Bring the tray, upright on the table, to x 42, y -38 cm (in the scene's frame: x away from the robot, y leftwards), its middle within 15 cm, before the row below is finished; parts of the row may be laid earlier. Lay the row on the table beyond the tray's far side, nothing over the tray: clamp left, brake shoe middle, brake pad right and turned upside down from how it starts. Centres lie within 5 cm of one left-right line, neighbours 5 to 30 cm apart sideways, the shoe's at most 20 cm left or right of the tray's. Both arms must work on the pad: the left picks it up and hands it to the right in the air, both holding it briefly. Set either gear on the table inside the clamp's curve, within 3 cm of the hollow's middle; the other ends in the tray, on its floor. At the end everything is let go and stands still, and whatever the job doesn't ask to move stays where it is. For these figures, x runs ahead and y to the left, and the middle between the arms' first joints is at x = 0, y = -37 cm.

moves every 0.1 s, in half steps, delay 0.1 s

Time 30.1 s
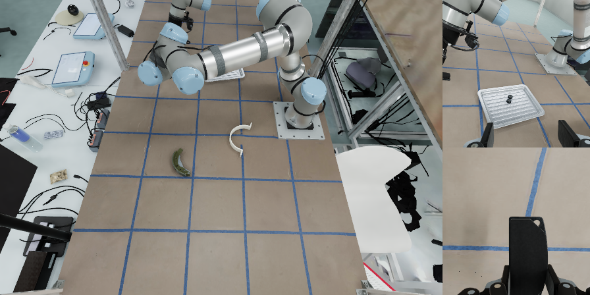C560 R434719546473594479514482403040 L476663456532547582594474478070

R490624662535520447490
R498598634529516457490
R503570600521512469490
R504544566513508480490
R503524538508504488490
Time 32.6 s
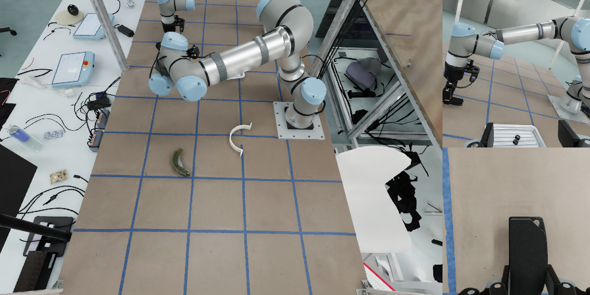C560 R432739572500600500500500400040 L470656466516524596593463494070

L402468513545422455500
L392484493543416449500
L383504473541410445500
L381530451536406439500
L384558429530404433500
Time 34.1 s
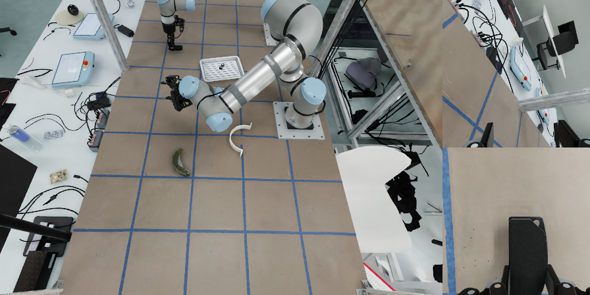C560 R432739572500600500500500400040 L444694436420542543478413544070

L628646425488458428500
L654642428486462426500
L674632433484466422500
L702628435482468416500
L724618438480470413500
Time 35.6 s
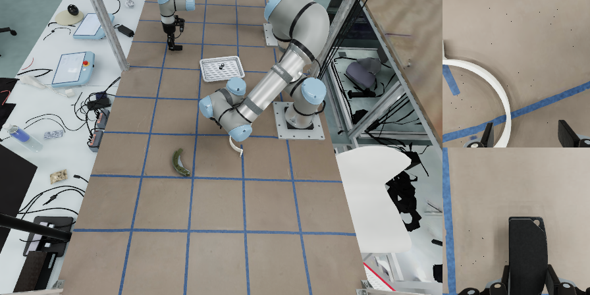C560 R432739572500600500500500400040 L520736413497600501405497532070

L518498498500500494500
L510498500
L506498500
L504498500
hold
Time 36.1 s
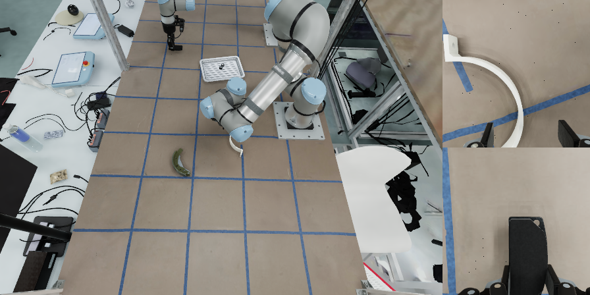C560 R432739572500600500500500400040 L522736412500600500405500532070

hold
hold
hold
hold
R500508500 L500512500500500500468
R500516500 L500524500500498500468
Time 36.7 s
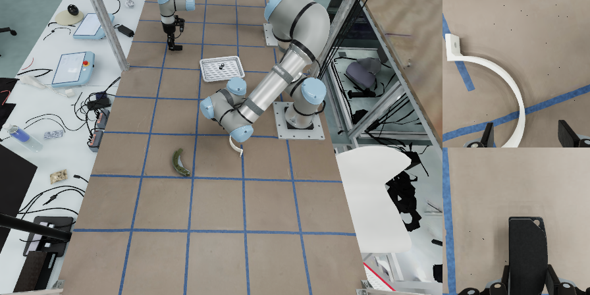C560 R432739572500600500500500400040 L523736412500600500405500532070

R498524500 L500536500500498500468
R500534502 L500546498
R500540502 L500550498498498500476
R500542502 L500552498498498500493
R500538502 L500548498
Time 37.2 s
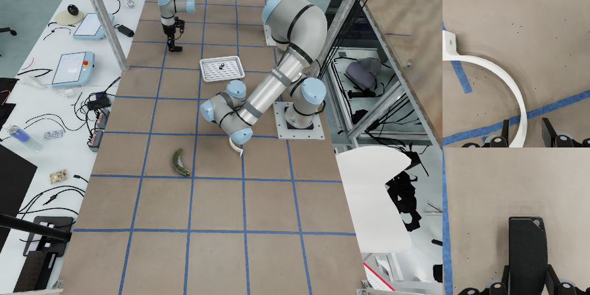C560 R432742572500600500500500400040 L523740412501600500405500532038

R502528500 L500536500
R502520500 L500524500
R502514502500500498530 L500514500500498502462
R502510502500500498530 L498508500500498502462
R500508502500500498530 L498506500500498502462
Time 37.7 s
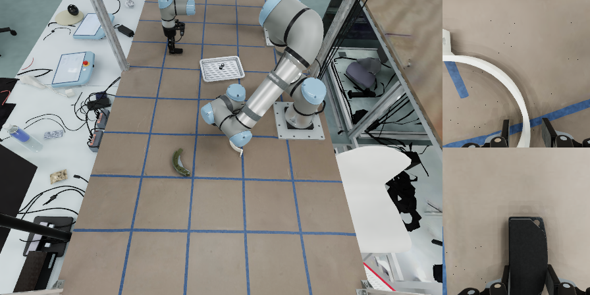C560 R432745572500600500500500400040 L523745412501600500405501531038

R500504500500500500530 L498504500
R500502500500500500529 L498504500500500500471
R498500500500500500513 L498502500500500500487
L498502500500500500493
L498502500500500500493
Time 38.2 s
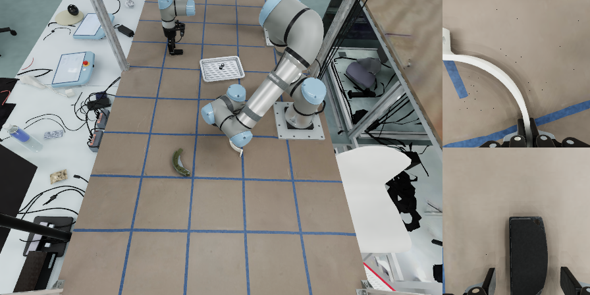C560 R432746572500600500500500400070 L523745412500600500405500531008

R500456500 L500456500500500500493
R500414500 L500412500
R513388536 L480384517
R524370571 L461368535
R535372605 L436370558
R545380629 L416376576
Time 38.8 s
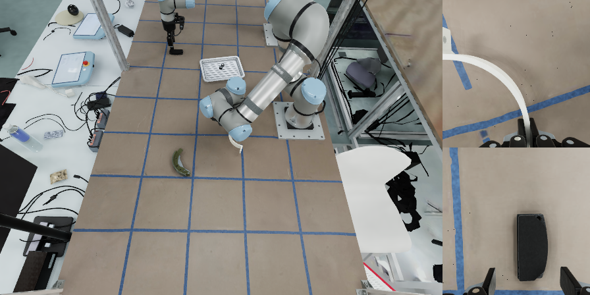C560 R433735575500600500500500400070 L521734414500600500405500530008

R537410603 L430406564
R528438573 L449436547
R517464542 L471462529
R511482520 L486480516
R506490510 L494490508
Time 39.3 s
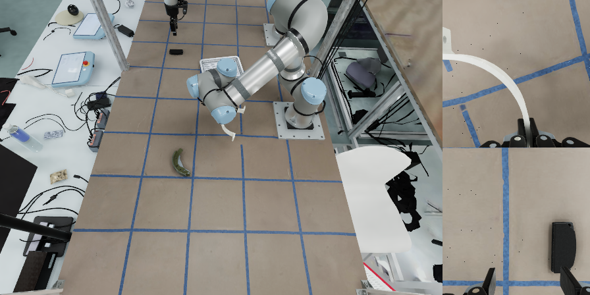C560 R438723589500600500500500400070 L512721422500600500405500530008

R504494504 L500494504
R504496502
hold
L504502498
L502504496
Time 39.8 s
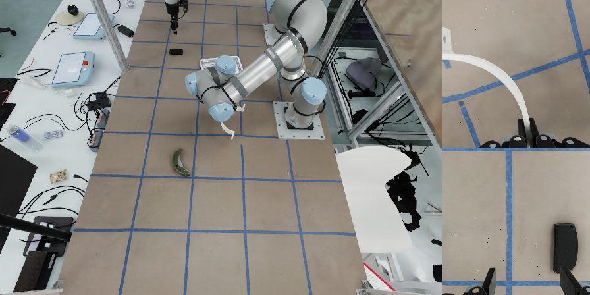C560 R438722590500600500500500400070 L511720423500600500405500530008

L502504498
L502502498
L500502498
hold
hold
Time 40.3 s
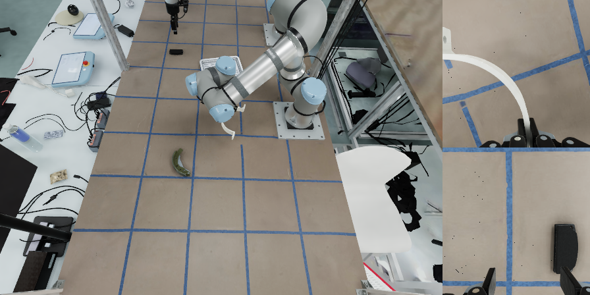C560 R438722590500600500500500400070 L512720423500600500405500531008

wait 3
L492498500500502500493
L476498503500510500493
L448498505500522500493
L418500512500536498493
L387500521502550498493
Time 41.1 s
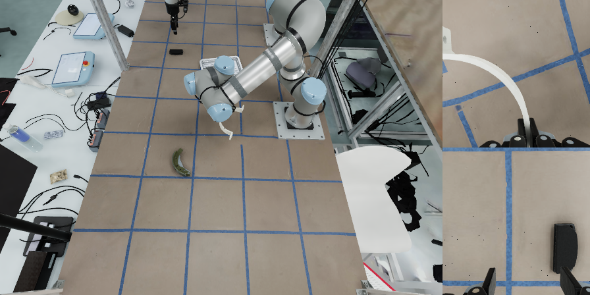C560 R438722590500600500500500400070 L508720422499600499406499534008

L359504532500564498493
L335510548500576498493
L320518569500586498493
L310526589500594498493
L311536611500598498493
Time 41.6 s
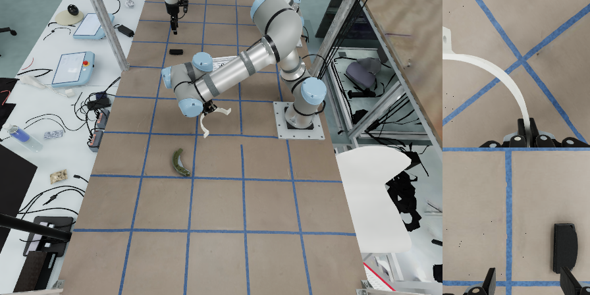C560 R438722590500600500500500400070 L487721427499600499423500563008

L317544631500602498493
L332552647500602498493
L350558658500600498493
L372562665500596498493
L396564665500590498493
